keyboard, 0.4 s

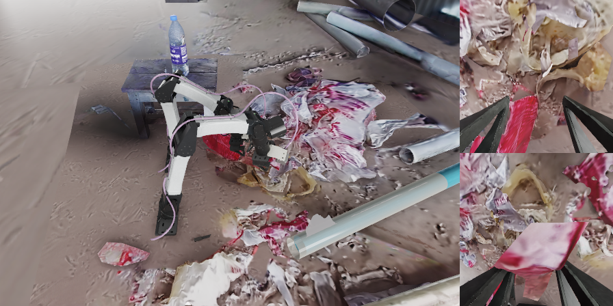R 146 890 926, 26 95 16, -32 24 -92, 54. L 63 954 1099, 36 93 9, -26 19 -95, 77. Camera 1075, 0 67 74, 100 1 0

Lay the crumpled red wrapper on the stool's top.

R> x7 L> a25 r4 s29 k1 e6 l9
